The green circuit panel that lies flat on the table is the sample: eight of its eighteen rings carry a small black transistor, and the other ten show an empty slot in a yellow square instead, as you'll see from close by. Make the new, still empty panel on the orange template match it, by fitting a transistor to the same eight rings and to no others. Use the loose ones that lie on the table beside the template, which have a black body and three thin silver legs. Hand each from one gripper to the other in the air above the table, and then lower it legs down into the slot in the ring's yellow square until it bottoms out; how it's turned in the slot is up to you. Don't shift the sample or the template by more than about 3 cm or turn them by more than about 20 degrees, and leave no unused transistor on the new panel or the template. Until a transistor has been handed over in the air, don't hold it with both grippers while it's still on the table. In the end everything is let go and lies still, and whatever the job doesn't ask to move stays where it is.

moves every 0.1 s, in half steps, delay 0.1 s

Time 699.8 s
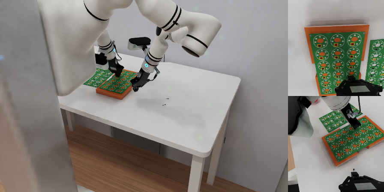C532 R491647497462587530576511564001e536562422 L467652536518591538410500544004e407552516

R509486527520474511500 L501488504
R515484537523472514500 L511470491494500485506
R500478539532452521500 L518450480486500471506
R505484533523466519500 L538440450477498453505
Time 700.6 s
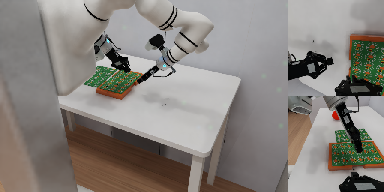C532 R492642505437571532545500589001e533564432 L484636515565574515427557538010e384558517

L539506448479498463500
L518508480489498483500
L505502491496498495500
hold
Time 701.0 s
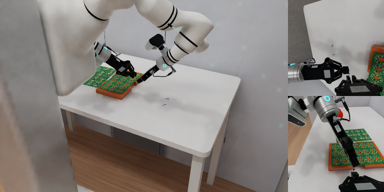C532 R492642505437571532544500590002e533564432 L489637508576564509437571532010e376567510

hold
L503496501
L503496501
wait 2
L506502498
L509508496
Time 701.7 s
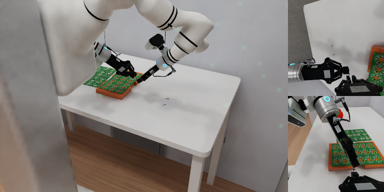C532 R492642505437571532544500590002e533564432 L489637508576564509437571531010e376567509

L511510496
L510510494
L509506494
L504502499
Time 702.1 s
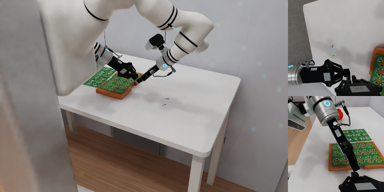C532 R492642505437571532544500590002e533564432 L491639507576564510436571531010e378568508

L503500501500500500495
L501500502500500500495
L501500502500500500495
hold
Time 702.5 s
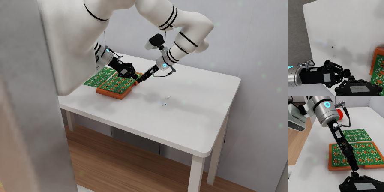C532 R492642505437571532544500590002e533564432 L491639507576564510436571531001e378569508

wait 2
R500500500500500500514
R500500500500500500508
R513492495500500500505 L489496520506500509500
R525484488 L476494538509500518500
